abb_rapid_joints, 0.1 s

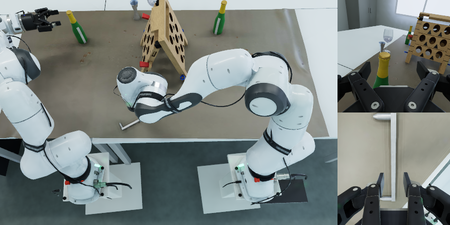R joints 19 21 50 -115 -19 128 141, 224 137 67, -1 1 -100, -87 -49 1, 36. L joints 22 36 6 -86 -79 81 115, 679 519 215, 32 -94 -14, -93 -34 15, 87. Camera -228 -16 1160, 39 1 -92, -1 -100 -2
T_ROB_R: MoveAbsJ [18.8,21.2,50.4,-115.4,-19.4,127.8,141.3], vmax, fine, tool0;
T_ROB_R: g_MoveTo 35.9;
T_ROB_L: MoveAbsJ [22.5,36.1,6.1,-86.3,-79.1,80.7,115.5], vmax, fine, tool0;
T_ROB_L: g_MoveTo 87.4;

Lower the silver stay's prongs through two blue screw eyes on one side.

T_ROB_R: MoveAbsJ [18.6,20.4,50.5,-115.7,-19.3,127.7,141.2], vmax, fine, tool0;
T_ROB_R: g_MoveTo 36.0;
T_ROB_L: MoveAbsJ [24.9,50.5,4.7,-78.3,-79.9,80.4,128.4], vmax, fine, tool0;
T_ROB_L: g_MoveTo 87.6;
